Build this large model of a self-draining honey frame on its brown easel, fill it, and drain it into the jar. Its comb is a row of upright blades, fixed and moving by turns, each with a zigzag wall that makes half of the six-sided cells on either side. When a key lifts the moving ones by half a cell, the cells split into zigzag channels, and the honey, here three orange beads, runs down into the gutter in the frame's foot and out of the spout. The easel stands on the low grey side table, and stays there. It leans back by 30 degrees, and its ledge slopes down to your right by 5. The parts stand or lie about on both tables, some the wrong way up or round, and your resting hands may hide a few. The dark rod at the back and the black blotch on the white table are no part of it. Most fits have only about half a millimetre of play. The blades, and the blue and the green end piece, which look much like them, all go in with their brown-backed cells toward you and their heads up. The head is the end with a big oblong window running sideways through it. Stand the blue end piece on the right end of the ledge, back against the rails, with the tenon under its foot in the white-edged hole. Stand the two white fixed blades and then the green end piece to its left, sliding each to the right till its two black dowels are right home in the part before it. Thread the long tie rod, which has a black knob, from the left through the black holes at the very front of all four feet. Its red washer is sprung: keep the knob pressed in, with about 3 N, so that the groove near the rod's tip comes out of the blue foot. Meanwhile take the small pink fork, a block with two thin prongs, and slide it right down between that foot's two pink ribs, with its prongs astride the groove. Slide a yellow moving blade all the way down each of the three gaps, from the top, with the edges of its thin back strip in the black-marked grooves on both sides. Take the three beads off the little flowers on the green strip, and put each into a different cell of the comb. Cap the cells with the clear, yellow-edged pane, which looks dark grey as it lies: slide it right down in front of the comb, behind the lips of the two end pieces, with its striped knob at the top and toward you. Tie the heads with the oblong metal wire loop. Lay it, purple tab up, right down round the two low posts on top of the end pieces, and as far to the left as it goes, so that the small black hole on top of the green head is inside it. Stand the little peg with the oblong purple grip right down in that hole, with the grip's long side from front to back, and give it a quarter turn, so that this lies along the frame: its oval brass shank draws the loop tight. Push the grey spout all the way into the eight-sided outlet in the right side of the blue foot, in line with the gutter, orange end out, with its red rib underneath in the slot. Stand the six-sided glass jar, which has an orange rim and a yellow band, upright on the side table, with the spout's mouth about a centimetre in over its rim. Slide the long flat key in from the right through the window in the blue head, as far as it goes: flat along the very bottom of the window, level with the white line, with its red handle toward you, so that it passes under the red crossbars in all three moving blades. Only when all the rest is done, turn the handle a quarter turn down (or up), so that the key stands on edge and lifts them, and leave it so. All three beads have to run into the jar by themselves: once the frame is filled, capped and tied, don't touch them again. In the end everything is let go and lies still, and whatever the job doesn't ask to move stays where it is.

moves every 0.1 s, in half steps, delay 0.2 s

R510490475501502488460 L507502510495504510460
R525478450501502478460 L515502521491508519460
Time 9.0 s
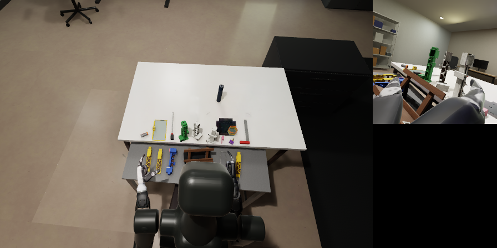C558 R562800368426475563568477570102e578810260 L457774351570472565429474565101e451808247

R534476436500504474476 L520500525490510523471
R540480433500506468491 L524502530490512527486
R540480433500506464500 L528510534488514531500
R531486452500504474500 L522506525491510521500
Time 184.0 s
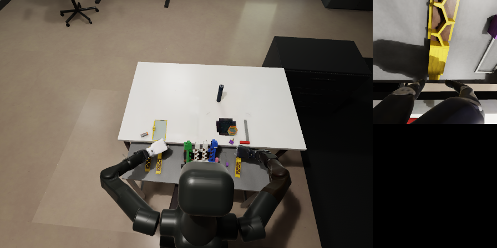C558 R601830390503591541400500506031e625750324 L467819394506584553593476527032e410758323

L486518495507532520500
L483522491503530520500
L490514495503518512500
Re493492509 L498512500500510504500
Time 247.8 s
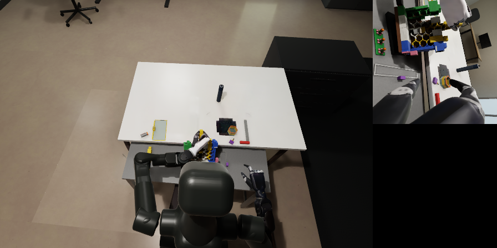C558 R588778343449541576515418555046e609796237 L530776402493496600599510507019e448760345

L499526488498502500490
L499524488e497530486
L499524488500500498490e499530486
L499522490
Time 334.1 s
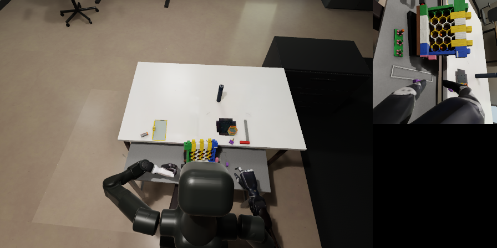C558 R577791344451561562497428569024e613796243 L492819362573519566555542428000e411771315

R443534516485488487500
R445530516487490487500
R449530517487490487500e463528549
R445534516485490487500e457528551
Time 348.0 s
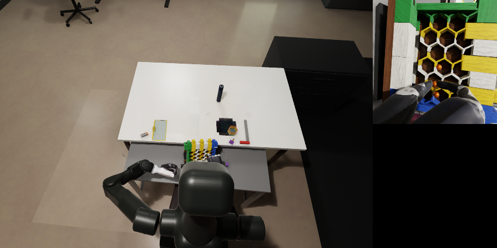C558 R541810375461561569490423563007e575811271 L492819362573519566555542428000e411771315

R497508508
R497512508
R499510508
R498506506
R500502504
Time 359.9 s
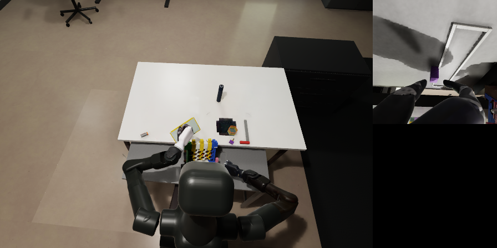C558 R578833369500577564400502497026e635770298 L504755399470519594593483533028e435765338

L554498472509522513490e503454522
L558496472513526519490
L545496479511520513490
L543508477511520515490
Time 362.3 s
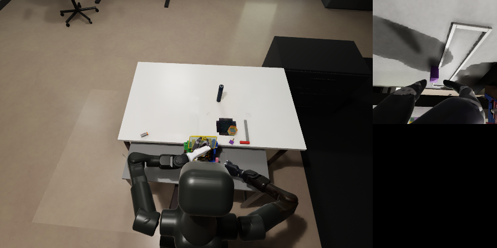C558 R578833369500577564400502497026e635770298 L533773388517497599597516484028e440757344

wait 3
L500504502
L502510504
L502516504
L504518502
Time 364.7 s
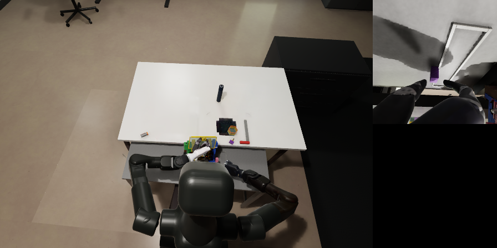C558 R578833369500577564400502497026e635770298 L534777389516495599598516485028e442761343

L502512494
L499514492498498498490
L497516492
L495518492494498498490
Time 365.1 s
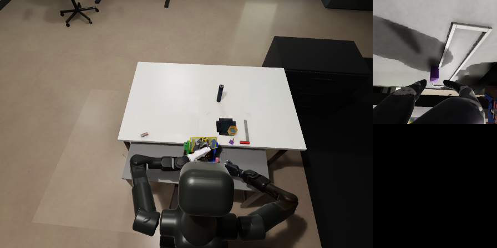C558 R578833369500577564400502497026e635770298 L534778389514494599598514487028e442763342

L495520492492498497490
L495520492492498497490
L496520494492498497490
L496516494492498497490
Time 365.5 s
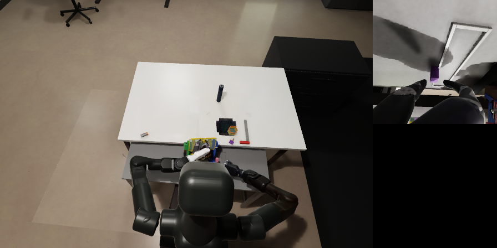C558 R578833369500577564400502497026e635770298 L533781388513497599598512487028e442765341

L496514494492498497490
L498508496496498496490
L500506496
L500504496
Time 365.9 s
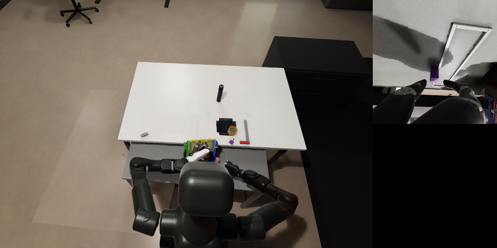C558 R578833369500577564400502497026e635770298 L532783387512500599599510488028e442766340

hold
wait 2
L500508496
L500512494
L500516494
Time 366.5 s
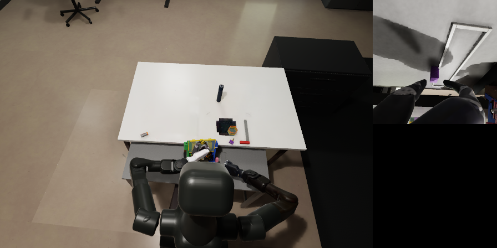C558 R578833369500577564400502497026e635770298 L532783387511500599599509489028e441767340

L502516494
L501516492
L500512494500498502490
L500510494
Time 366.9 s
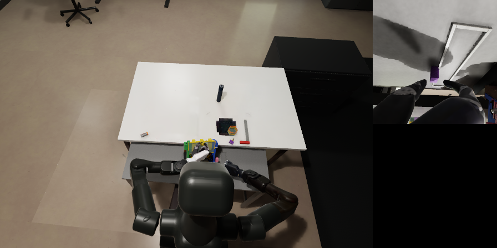C558 R578833369500577564400502497026e635770298 L532786385512501599599509488028e442769339

L499514492
L499514492500502502490
L499518492500506502490
L499518492500504502490
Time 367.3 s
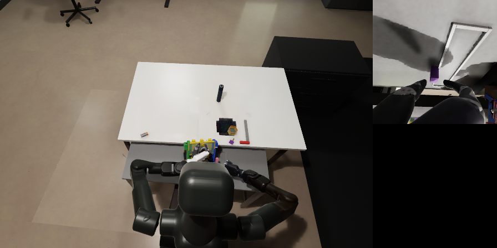C558 R578833369500577564400502497026e635770298 L532787385511500599599509489028e442770338

L499514492e497518486
L499512490498500502490e499520486
L499516490496496502490
L499514490
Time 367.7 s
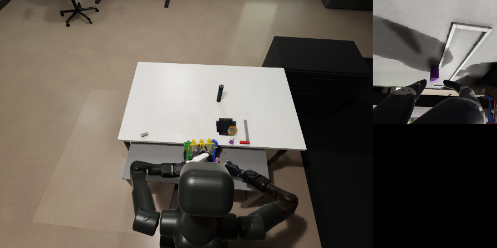C558 R578833369500577564400502497026e635770298 L532790383512501599599509488028e441772337

L501516490
L501518490500504500490
L503520492502506502490
L502520494
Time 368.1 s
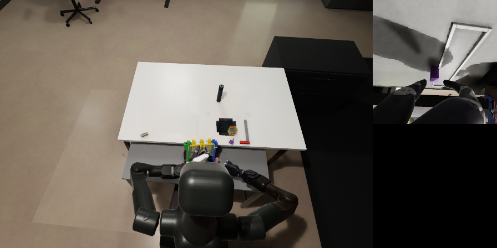C558 R578833369500577564400502497026e635770298 L532791382510501599599509489028e442774336

L501516492498500504490
L501516488494494506490
L501516488494494506490
L501516490
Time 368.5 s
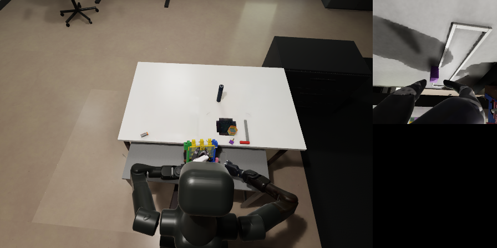C558 R578833369500577564400502497026e635770298 L532793381510501599599510490028e442776335

L499518490498502500490
L499520490
L499520490498504502490
L501514492
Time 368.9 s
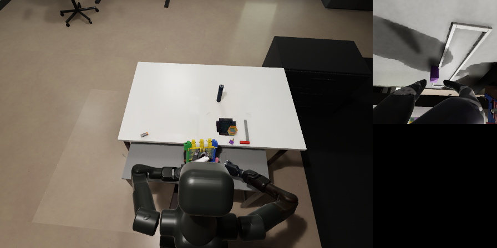C558 R578833369500577564400502497026e635770298 L532796379509503600599510491028e442777334

L501514492500498502490
L501516490
L501518490
L501512492
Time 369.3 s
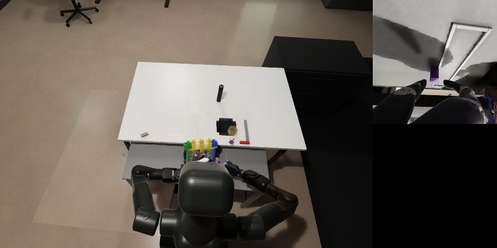C558 R578833369500577564400502497027e635770298 L532797378509503600599511491028e442778333

L500504498
hold
hold
hold
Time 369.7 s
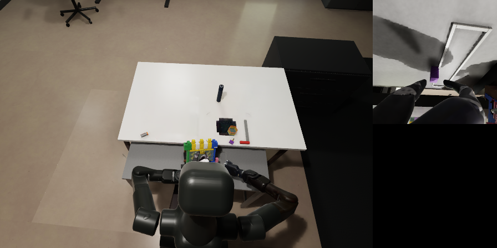C558 R578833369500577564400502497027e635770298 L532799377509503600599511491028e443779332

L502502500500498500520
L502502500500498500520
L502502500500500500514
L498502500
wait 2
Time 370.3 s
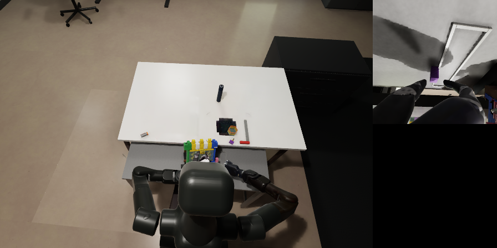C558 R578833369500577564400502497027e635770298 L533799377509503600599511491035e443780332

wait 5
R500506504
R501512510
R501514514
R495510512
R495510510
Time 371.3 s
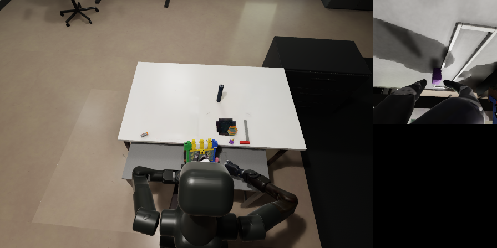C558 R580835370501577564400503498027e634770298 L533799377509503600599511491035e443780332

R495510510
R495512510
R492506507
R492502503
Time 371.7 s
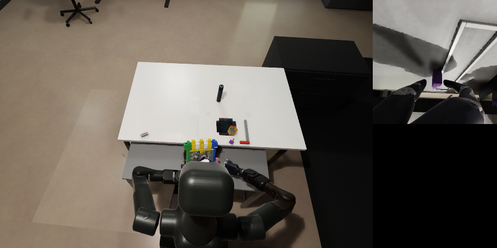C558 R580837372501577563400502498027e633771300 L533799377509503600599511491035e443780332

R496500502502498500471
R496500502502498498471
R498500500500500498493
R498500500500500500492
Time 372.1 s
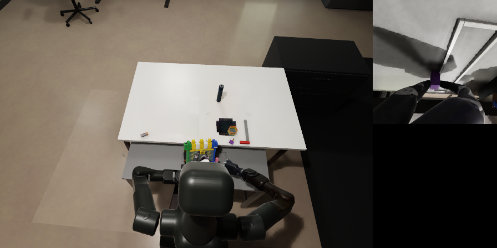C558 R579837372500577564400503497013e632772300 L533799377509503600599511491035e443780332

R498500500500500500492
hold
R508484499 L497490486
R516466499 L494480472
R523462484500512500492 L486466469498498494500
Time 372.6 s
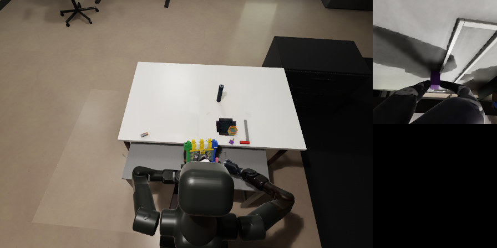C558 R578837372500577564400503497013e633771300 L533798376509503600599511491035e442779332

R526466472502524500492 L480456469495498488500
R519478459500532500492 L466450476489496479512
R519494449496536500492 L453446485482494471512
R511494455496538504492 L443450490480492465507
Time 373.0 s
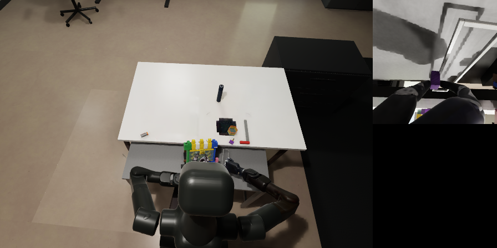C558 R582829370510575565401504511013e636769296 L530790370509506599600503491040e438779331

R507496459496540504492 L441456488482490465500
R506500464498540504492 L441464486480492465500
R502500468498538504492 L443468484480494465500
R502502474498538504492 L443470484480492465500e454526439
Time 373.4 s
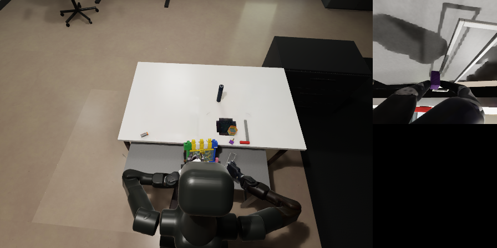C558 R585827363528576559408503539013e636773289 L519781367507517598597478497044e429779325

R501500480498538504492 L443474484480492465500e459534431
R501502484498538504492 L443482482478492465500
R499502488500538506492 L441484482478492465500
R500504494500538506492 L443482484480494465500e465522430
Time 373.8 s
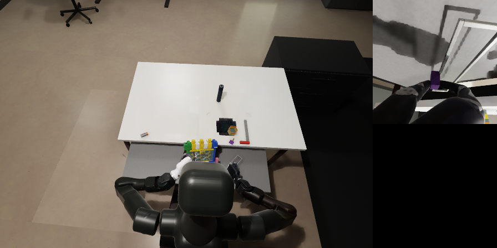C558 R588827360544576549423504564013e632780286 L509775364509528595589455505044e421782314

R500508498498538504492e441562486 L443486484482494465500e471526422
R500508504500538504492e433564488 L441492482480490465500
R496516502498538506492 L443496482478492465500
R494520504496538506492 L445496482480494465500e480520419
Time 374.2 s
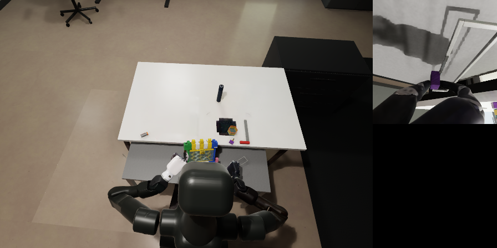C558 R592825361556575536444501583013e623789285 L498771360514538592575435515044e415785302

R499510516500540506492e418552508 L443498482480492467500e488528409
R499512522500540504492e410550508 L441504482478490465500
R493522518496538506492 L443506482480492465500
R490526525496536506492 L443508482480492465500
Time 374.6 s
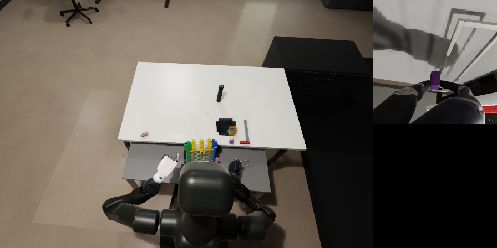C558 R596827364563575519471500596013e610798287 L488769357521546586557422527044e411788288

R500520536500540504492e408522536 L443510482480490465500e502514412
R496516534502526504492e419520523 L441514482480490465500e502510414
R477532520498508506492 L443518482480492465500
R479528509498502504492 L443522482480492467500
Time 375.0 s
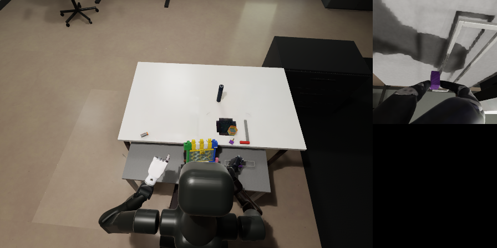C558 R598831369565576502496500600013e596802291 L478770354530550581534415540044e410789272

R496520504e460512495 L441526484478492469500e507498421
R500510506500504500492e459514489 L443528484480492471500e519506421
R490516499 L449526483484490471500
R486516497 L463524486487492479500
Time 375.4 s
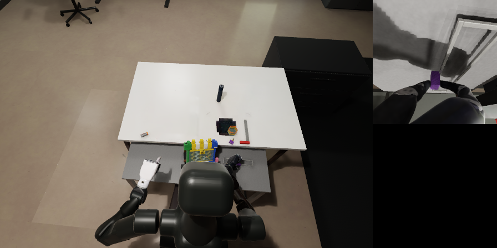C558 R598834372564577502498500600013e589804292 L468773351540553575513416552044e410789260

R496506498e473508490 L473522492489496485500
R502502498e471510486 L480520493491498487500e536520464
R492508495 L482518495493498488500e546528463
R490508495 L482516495493494486500
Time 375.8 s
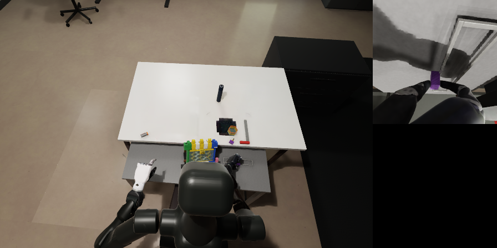C558 R597835372564577501498500600013e585805292 L462777349544553572503419558044e413789251

R498504496 L484516497493496490500
R504502498e475506492 L488514497493498492500
Re469506490 L488510497495498492500e525514482
R492504497 L488508497495498490500e529516482
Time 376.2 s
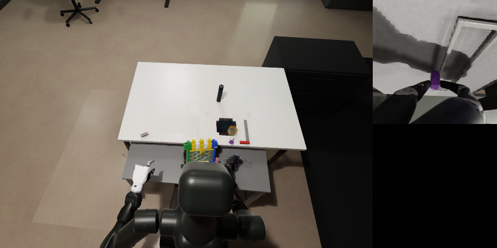C558 R597835371564577501497501600013e582806291 L460780348546553571496421562044e418792246

R492502499 L490508499497498492500
L496506500
R506498500
R504498502
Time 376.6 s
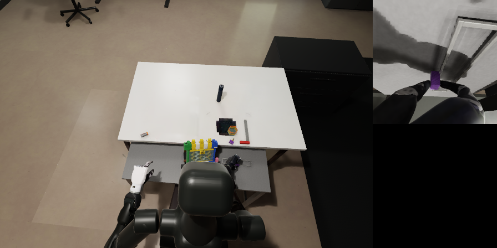C558 R595836371563578501497501600013e580807290 L458781347547553571493422563044e420793244

hold
hold
hold
hold
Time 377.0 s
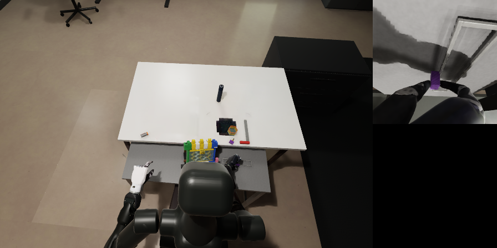C558 R596836371563577501497501600013e579807290 L458781347547553571493422563044e420793244

R500504498
R500508496
R500508496500500500520
R500504498500500500520
R500500500500502500510e484502497
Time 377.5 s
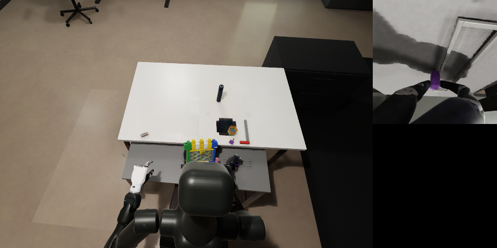C558 R596837371564577501497502600013e579807289 L458781347547552571493422563044e420793244

R500500500500502500505e484502497
R494504498
R494504498
hold
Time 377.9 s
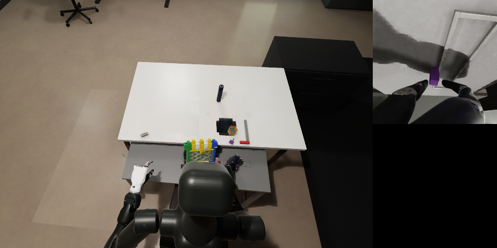C558 R596836371564577501497501600022e577807289 L458781347548552571493422563044e420793244

hold
R492484501
R484464503
R484458503504490498500
R490460499506482496500
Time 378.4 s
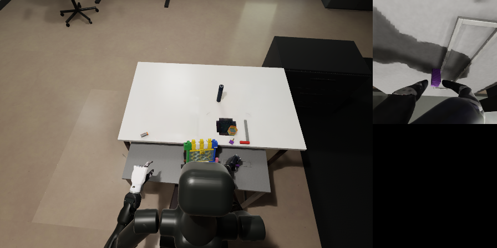C558 R595835370564577499498503600022e577807288 L458781347548552571493422563044e420793244

R499468492507474491516
R509480487507468487516
R515488483507464485509
R519490483507464483500
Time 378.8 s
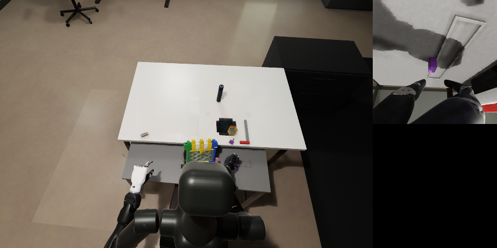C558 R591827371566574516480497598034e582808285 L458781347548552571493422563044e420793244

R521492483507466482500
R519494483507466483500e604476465
R521494483509464483500e610468468
R533488488511464479500
